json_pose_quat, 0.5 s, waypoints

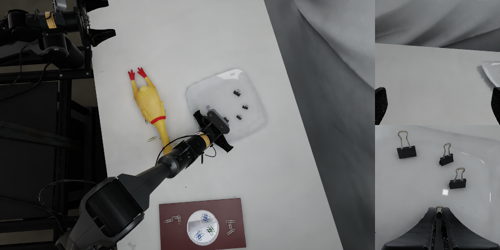R 474 -35 26, 71 40 -58, 49 -87 0, 6. L 182 309 196, 98 5 -18, 6 -100 5, 100. Camera 319 -160 757, 4 19 -98, 98 -21 0
{"right": {"position": [0.474, -0.035, 0.026], "rotation": [0.115, -0.860, -0.222, -0.445], "gripper": 0.006}, "left": {"position": [0.182, 0.309, 0.196], "rotation": [0.001, -0.768, -0.038, -0.640], "gripper": 0.100}}

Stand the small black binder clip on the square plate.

{"right": {"position": [0.473, -0.032, 0.026], "rotation": [0.116, -0.860, -0.225, -0.444], "gripper": 0.000}}
